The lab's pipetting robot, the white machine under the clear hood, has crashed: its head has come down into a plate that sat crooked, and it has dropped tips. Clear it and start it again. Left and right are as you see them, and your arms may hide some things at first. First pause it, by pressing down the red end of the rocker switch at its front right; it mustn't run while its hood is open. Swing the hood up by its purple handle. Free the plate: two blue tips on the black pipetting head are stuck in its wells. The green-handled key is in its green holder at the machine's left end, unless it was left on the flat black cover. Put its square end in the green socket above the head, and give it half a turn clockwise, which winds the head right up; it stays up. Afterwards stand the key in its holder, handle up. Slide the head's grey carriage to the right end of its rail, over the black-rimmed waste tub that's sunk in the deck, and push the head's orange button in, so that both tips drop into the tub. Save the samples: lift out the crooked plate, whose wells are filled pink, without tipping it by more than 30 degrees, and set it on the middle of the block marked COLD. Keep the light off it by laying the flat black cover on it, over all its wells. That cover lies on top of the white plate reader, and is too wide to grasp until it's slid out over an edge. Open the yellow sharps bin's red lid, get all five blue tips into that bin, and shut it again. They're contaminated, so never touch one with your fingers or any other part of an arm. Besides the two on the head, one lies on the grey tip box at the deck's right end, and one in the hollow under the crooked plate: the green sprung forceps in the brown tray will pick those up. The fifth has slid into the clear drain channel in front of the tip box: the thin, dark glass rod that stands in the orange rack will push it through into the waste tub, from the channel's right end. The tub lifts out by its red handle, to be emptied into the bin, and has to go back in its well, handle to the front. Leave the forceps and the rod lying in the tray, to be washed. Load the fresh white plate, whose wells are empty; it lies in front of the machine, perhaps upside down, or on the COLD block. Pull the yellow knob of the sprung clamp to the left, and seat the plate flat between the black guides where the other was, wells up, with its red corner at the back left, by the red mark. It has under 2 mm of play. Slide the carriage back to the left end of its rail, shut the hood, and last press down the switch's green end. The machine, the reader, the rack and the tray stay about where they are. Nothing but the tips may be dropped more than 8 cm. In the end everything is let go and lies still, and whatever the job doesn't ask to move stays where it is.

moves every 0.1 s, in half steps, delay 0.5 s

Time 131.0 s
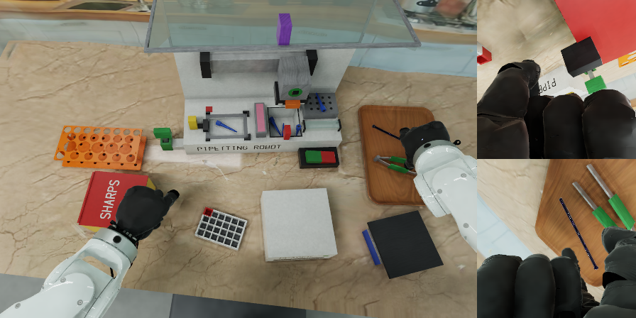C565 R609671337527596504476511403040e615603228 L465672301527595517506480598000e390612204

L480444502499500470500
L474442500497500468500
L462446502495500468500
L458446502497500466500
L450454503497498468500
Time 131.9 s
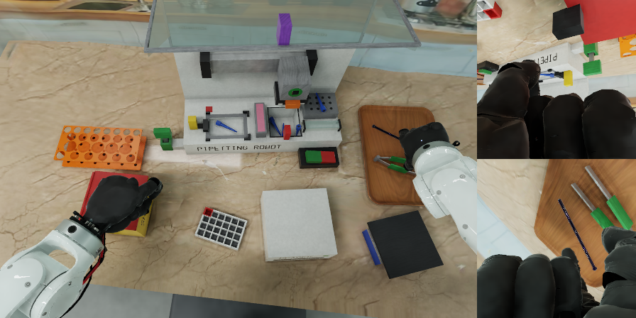C565 R609672337528596504477511403040e615604228 L460654302560579514500483599000e386602198

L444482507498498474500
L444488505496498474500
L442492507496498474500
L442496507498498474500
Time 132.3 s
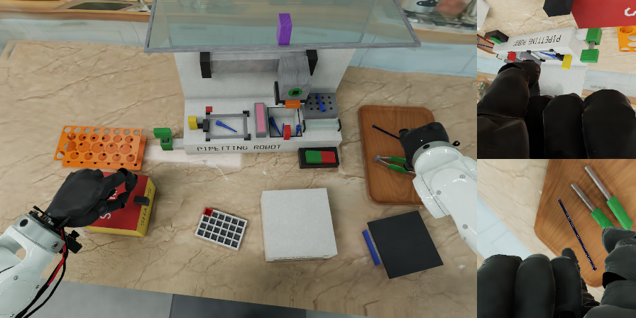C565 R609672337528596504477511403040e615604228 L450646303578562511496487599000e386599194

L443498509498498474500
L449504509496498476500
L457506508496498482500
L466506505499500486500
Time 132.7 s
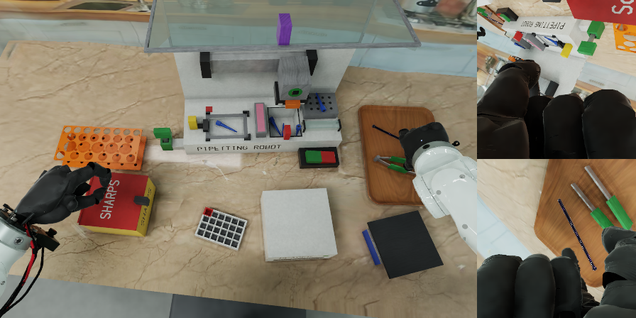C565 R609672337528596504477511403040e615604228 L439642304589545510494491599000e386598194

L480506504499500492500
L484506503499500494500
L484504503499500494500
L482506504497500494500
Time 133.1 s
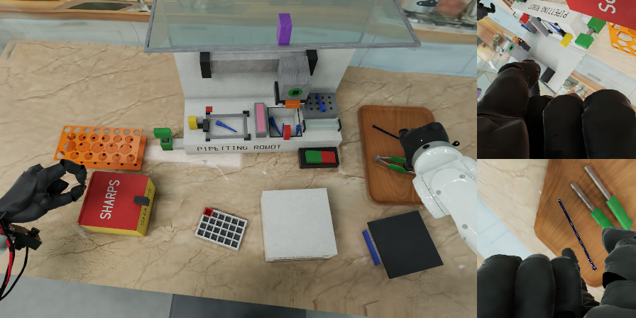C565 R609672337528596504477511403040e615604228 L429641305595528510491494599000e385600197

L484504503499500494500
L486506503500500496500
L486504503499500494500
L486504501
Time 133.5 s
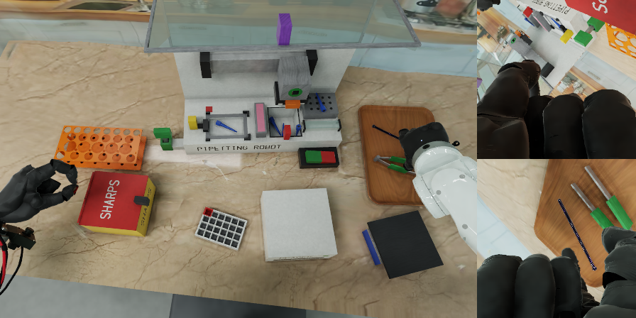C565 R609672337528596504477511403040e615604228 L425642306597522510491495599000e385600199

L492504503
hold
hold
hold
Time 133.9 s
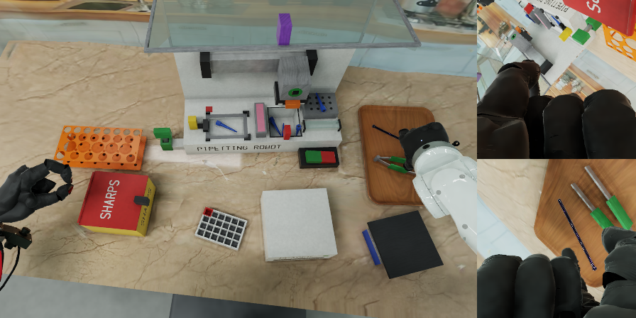C565 R609672337528596504477511403040e615604228 L423643306598519510491496599000e384601201

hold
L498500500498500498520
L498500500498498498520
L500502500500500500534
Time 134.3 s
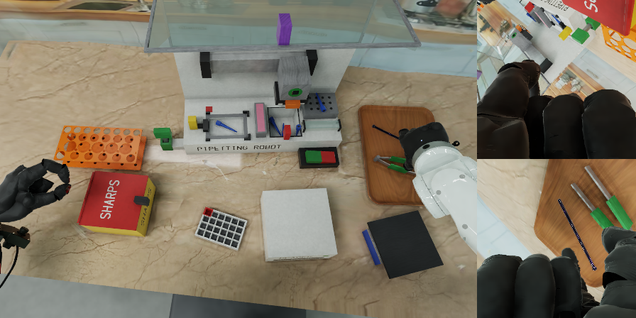C565 R609672337528596504477511403040e615604228 L421643306598518510491496600000e384601202

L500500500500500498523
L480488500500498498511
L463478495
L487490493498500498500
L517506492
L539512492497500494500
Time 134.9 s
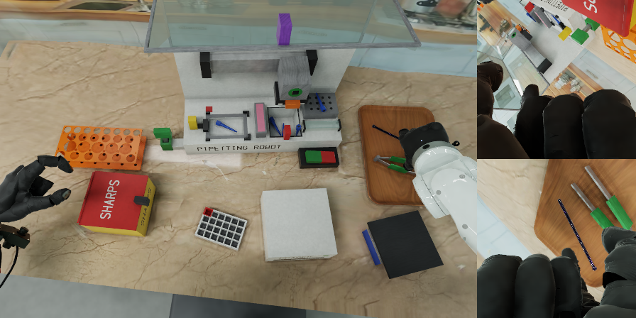C565 R609672337528596504477511403040e615604228 L421643306598517510491497600037e384600202

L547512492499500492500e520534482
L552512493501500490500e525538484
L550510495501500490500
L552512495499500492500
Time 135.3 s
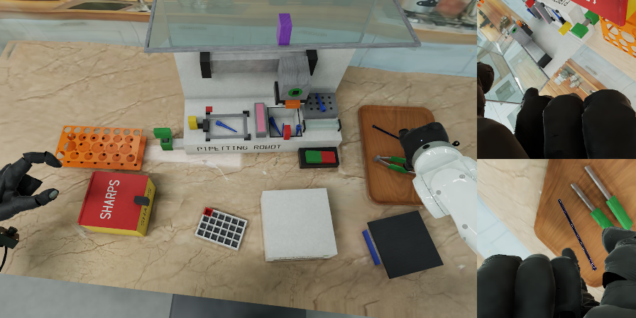C565 R609672337528596504477511403040e615604228 L418641306598516510490497599039e383599202

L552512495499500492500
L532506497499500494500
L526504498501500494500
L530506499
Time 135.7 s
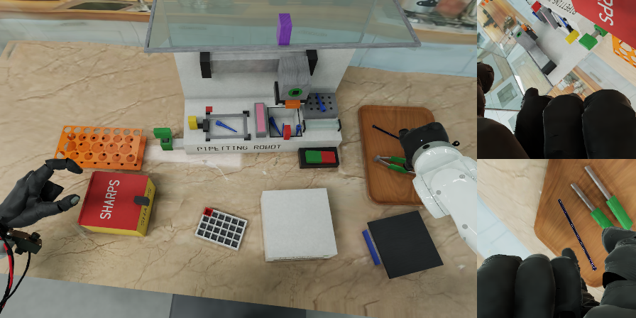C565 R609672337528596504477511403040e615604228 L429644304599511510490499600039e387605199

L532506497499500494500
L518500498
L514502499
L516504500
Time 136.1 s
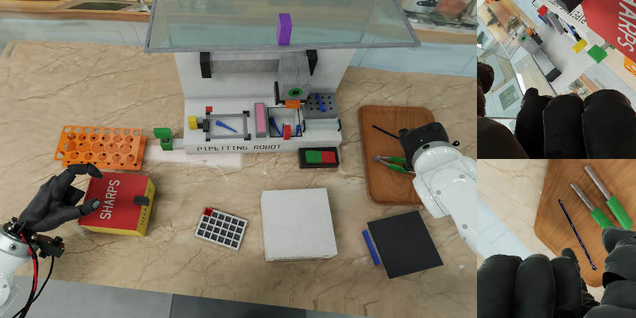C565 R609672337528596504477511403040e615604228 L436646303599508510490499600039e390609198

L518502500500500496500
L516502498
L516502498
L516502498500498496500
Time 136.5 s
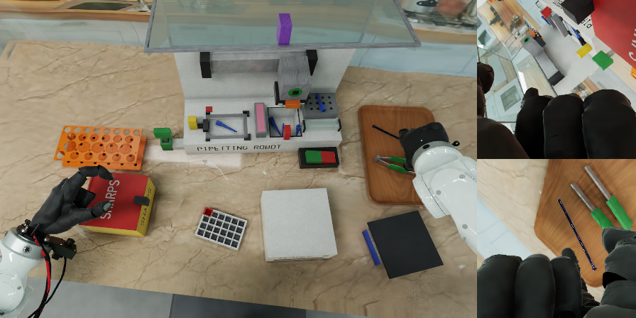C565 R609672337528596504477511403040e615604228 L440648302599506510490500600039e392611197

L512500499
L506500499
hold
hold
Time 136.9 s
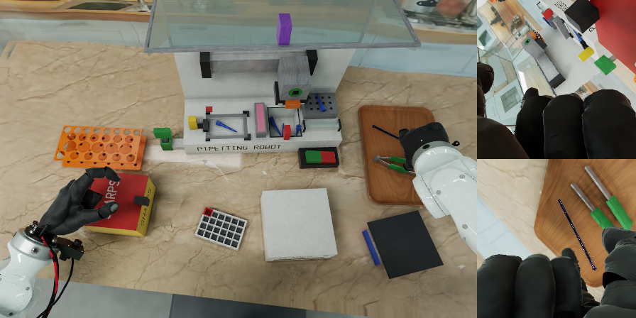C565 R609672337528596504477511403040e615604228 L444649302599505510490500600039e393613197

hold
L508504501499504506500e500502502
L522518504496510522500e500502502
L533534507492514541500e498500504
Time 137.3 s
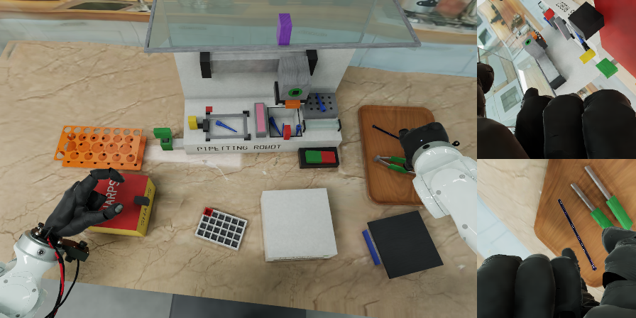C565 R609672337528596504477511403040e615604228 L445649302599503510490500599039e394614196

L529544509489516555500e498500504
L513546511488514563500e498500504
L488540517488506563500e498500504
L472530521489500557500e498500504
L466516519492498545500e500502504
L475504512496498526500e500502502
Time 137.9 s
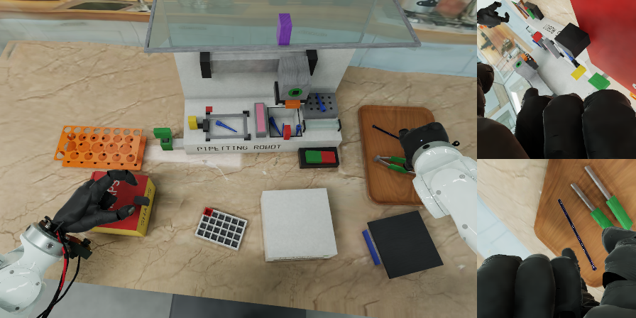C565 R609672337528596504477511403040e615604228 L450656302597526501497505600039e394614197

L489498507499498508500e500500500
hold
hold
hold
